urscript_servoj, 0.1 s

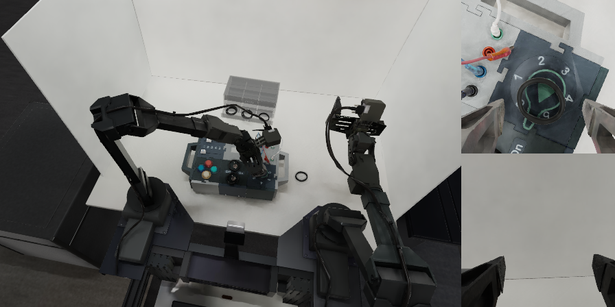R joints 1 -55 67 1 -12 1, 293 -285 373, 100 4 -3, 4 -100 -6, 67. L joints -62 -3 38 -4 30 7, 174 -41 160, 17 -39 -91, -92 -40 1, 61. Camera -340 -30 976, 55 9 -83, 16 -99 0
servoj([0.0232, -0.9530, 1.1759, 0.0235, -0.2065, 0.0240]) # right
rq_move(0) # right
servoj([-1.0791, -0.0484, 0.6663, -0.0778, 0.5172, 0.1289]) # left
rq_move(24) # left

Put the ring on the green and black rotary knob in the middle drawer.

servoj([-1.0863, -0.0390, 0.6653, -0.0753, 0.5125, 0.1258]) # left
rq_move(23) # left
